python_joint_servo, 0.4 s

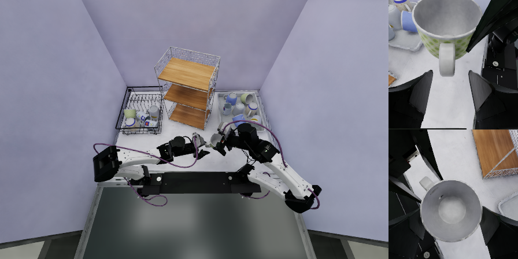R joints 41 39 51 -43 -16 -13, 149 -129 249, 45 74 -50, 87 -49 6, 84. L joints -68 70 34 28 7 3, 134 -70 203, 25 -95 -18, -97 -25 -4, 59. Camera -181 -1 956, 50 0 -87, -1 -100 -1
right.servo_j([0.711, 0.689, 0.893, -0.748, -0.271, -0.228])
right.gripper.move(0.084)
left.servo_j([-1.182, 1.224, 0.585, 0.489, 0.124, 0.058])
left.gripper.move(0.059)

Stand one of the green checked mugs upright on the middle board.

right.gripper.move(0.043)
left.servo_j([-1.184, 1.240, 0.607, 0.518, 0.112, 0.062])
